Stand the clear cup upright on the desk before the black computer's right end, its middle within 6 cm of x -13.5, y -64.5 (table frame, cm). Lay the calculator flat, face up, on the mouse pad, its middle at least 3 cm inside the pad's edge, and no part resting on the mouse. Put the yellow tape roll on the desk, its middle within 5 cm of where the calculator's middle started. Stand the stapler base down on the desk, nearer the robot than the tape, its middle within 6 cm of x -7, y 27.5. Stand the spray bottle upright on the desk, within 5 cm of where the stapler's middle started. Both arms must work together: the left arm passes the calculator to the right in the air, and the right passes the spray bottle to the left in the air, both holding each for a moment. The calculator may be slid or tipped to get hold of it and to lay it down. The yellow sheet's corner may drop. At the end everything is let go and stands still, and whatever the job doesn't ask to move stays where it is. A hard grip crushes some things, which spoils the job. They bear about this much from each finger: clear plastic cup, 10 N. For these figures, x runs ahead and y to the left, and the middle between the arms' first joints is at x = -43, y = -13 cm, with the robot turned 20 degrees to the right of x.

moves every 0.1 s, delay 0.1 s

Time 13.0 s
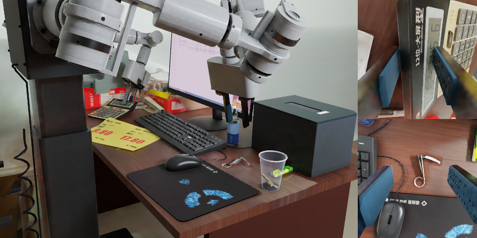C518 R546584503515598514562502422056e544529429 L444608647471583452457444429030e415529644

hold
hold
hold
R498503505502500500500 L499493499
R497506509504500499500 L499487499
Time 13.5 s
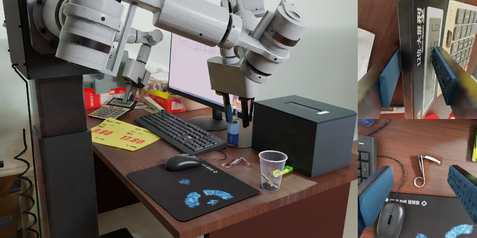C518 R546585504516598515563502422056e543530429 L444606647470583453457444429029e414528645

R493513519507501497500 L498481499
R490518527510502496500 L498477499
R485523536514502496500 L499478496500501499490
R483526542516503495500 L501480493
R480520544518504495500 L503480482500504497490
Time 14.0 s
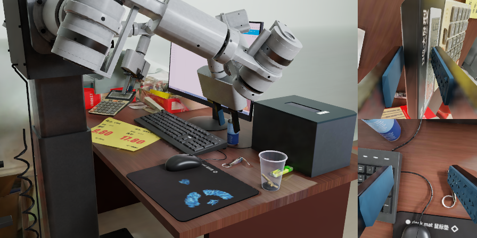C518 R540594520524590535560515421056e538541428 L443595645471583453456445429028e409529648

R478513543521505495500 L506480472500506495490
R475506541524505496500 L506483468500506494490
R471500540526504497500 L507484466500506493490
R467497534525498499500 L509484463500506493490
R463497527524491500500 L510484462500506494490
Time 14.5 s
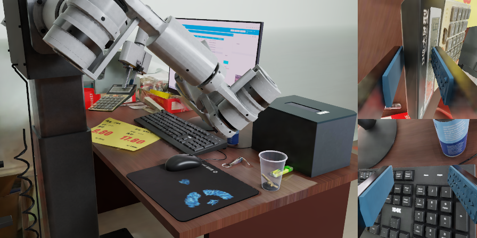C518 R525596543531564570557546432056e527559424 L447585628476587457443451434027e405533649

R459494517524488501500 L511486463500506495490
R456492509523486503500 L512488464500505495490e507497498
R451488500522486506500 L513490465500504495490e509495498
R446483493522486508500 L514491465500504496490
R446484492517486509500 L515491464500504496490
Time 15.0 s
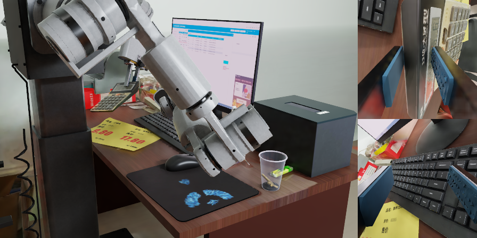C518 R500589547507528596565572475056e520570408 L454579608480589459433457439027e410534646

R447486494512486509500 L515492464500504496490
R447486498507485510500 L516492464500504497490
R446487501503485511500 L517492463500504497490
R449490499501485511500 L516493463500503496490
R452493496499485511500 L516493464500503496490
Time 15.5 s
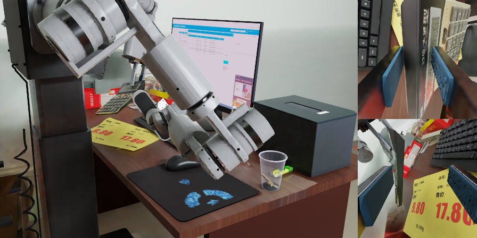C518 R471583545476514596552586501056e522567406 L463575589483590461427462443027e420534639

R460499492497486509500 L512495474500503498490
R467502490496488509500 L508496483500502499490
R479502492497492506500 L504498492
R487501495498495503500 L501499498
R494500498499497501500
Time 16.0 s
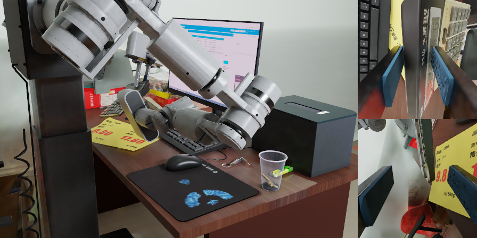C518 R456583541457514589539592504056e530559414 L466573580484591461424464446027e426534634

hold
hold
hold
hold
R500503504501499499500
R499505508501499497500
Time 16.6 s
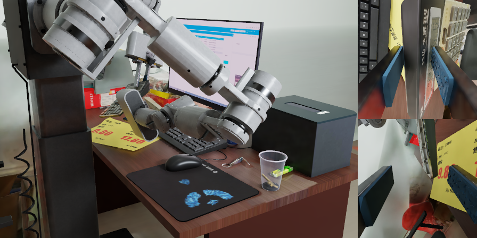C518 R455584542455514588539592505056e531556418 L466573580484591461424464446027e426534634

R498507515501498495489
R496509519502497493489
R494507518502497495487
R493504516501498498490
R494502513500500499491
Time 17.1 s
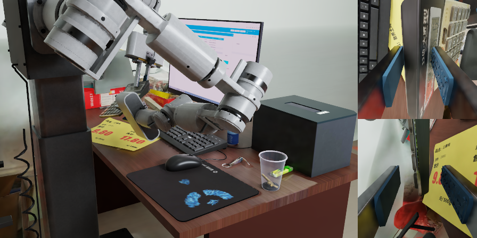C518 R452588550452516586546588509039e530555427 L466573580484591461424463446027e426534634

R494501510500500500494
R496501506500500500464
R498500502500500500466
R499500501500500500477
R500500500500500500486
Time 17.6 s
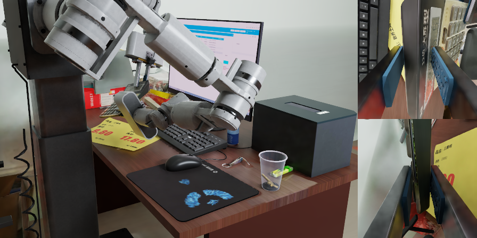C518 R451588553453517587547588509015e529555430 L466573580484591461424463446027e426534634

R500500500500500500486
R500500500500500500486
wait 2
L500500500500500500506
hold
L500498501500500500517
L500496502500500499517
R500498496501501502490 L500490507500500499511
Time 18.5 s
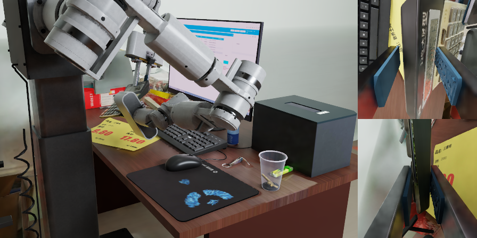C518 R451588553453517587547588508015e528557428 L466573581484591461424464445044e426533635

R500496493501502505490 L500484512
R500491484502504511490 L503486519500501498500
R500486476504507516490 L506491524500502496500
R503485466505510520490 L510503534499503492500
R507482459505512522490 L514513543499504488500
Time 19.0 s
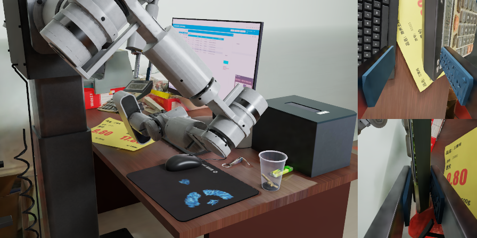C518 R451582545458503591530595510015e521566415 L468567590488591461421467448046e424530638

R515487456504514520490 L511518547500503489500
R521490456503515517490 L507520549500503490500e476512512
R521498454502514514490 L501521550501502491500e474512511
R519502453501512511490 L497522548502501492500
R515508451500509508490 L496524549501499493500
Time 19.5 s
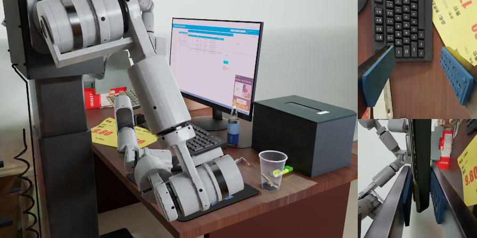C518 R461576519486486598500599514015e500576378 L472578618506592461413486453046e409535646

R511513450500507506490 L495526549499497494500
R509513448499506505490 L493525548500496494500
R507511448499505504490e503476465 L491524548501495495500
R507510448499505503490e507474470 L489522545501496496500
R508509448499505503490 L488520543502496496500
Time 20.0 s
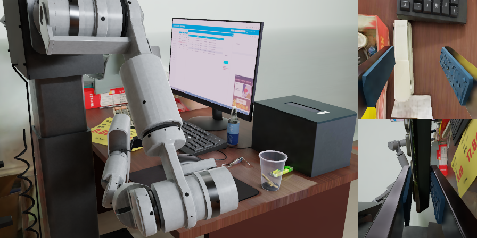C518 R466582491499485599493599515015e495566356 L469591643519591462415495447046e396538650

R510514452498504501490 L491513529502497497500
R512520455496504500490 L494508517
R515525457495505499490 L497504508
R516527458495505497490
R517525457495504496490
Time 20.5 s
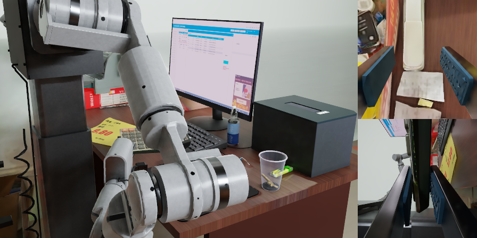C518 R473593467508492599494599509015e496554345 L466595652522591464417498444046e391538651

R516523456495503497490
R514521458495503497490
R513520460495503496490
R508521475497502497490
R503523488
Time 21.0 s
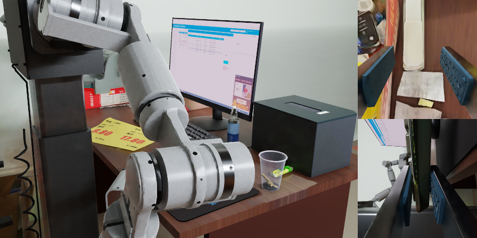C518 R480605446513500599501600500015e495549340 L466595652522591464417498444046e391538651

R501519496
R500514500
R500510500
R500508500
R500504500
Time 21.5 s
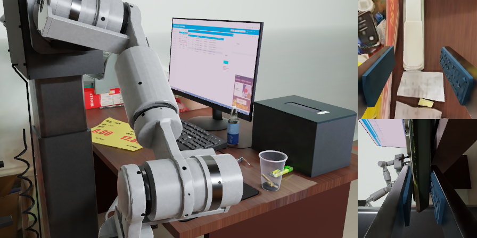C518 R480612445513500599501600500015e493553342 L466595653522591464417498444046e391538651

hold
hold
hold
R500500500500500501514 L502505497501499500500
R499500500500500500507 L503510495
R498500499500500499522 L502512495
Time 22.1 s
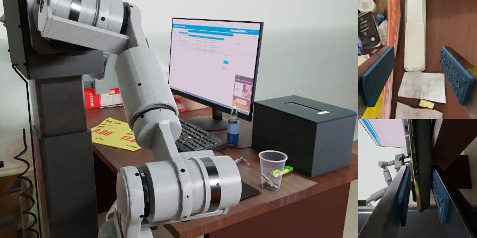C518 R480612445513499599501600501024e492553342 L467597652523591465417499444046e391540651

R497500497500500500517 L503512495501499500500
R493500492500500500514 L503513495
R489500489500500500505 L503513495
R485500485 L503512496
R483500482 L503513495
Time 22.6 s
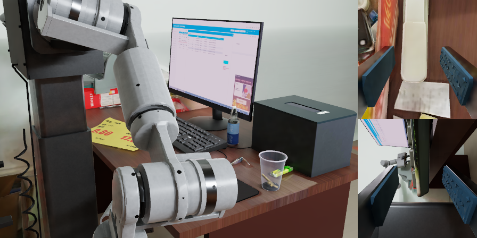C518 R476613441513499599501600501045e490553342 L469603650523591467418500443046e390543649

R486500485 L503512495
R489500488 L502510496
R494500494 L502505499500500500476
R498500499 L503501501500500500476
L503500502500500500464
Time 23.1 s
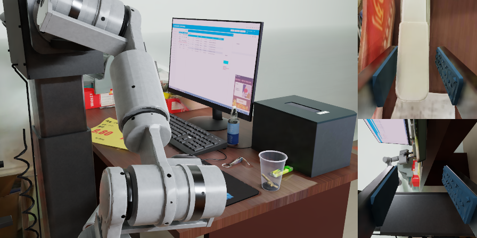C518 R471613435513499599501600501045e488553341 L470608648523591466418499443026e391545648

L503500502500500500474
L502500501500500500477
L501500500500500500477
L501500500500500500477
hold
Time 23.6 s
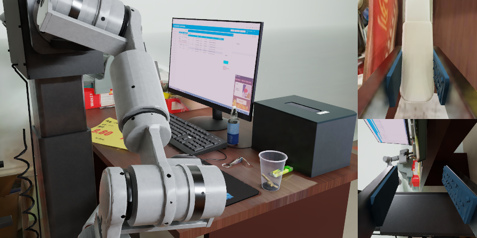C518 R471613435513499599501600501045e488553341 L471607649523591466418499443024e392545648

hold
hold
L498493500
L496487500
L490482499501504501490
L485477499502507502490
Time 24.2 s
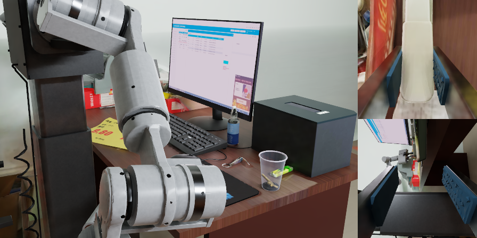C518 R471613435513499599501600501045e488553341 L468603648521592466416499445024e391543649

L476483497505516503490
L467492495507524504490
L460494497508529506490
L456493500508532507490
L460497491504534506490
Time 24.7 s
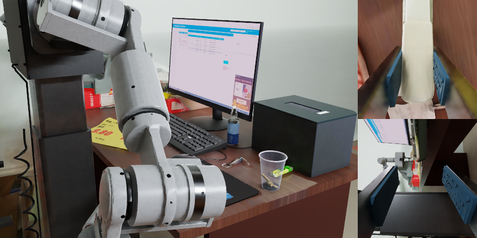C518 R471613435513499599501600501045e488553341 L450597647499596474401495488024e389538652

L466502482500535505490
L468505478497535504490
L469506476494536504490
L465506481493536504490
L462506486493536503490
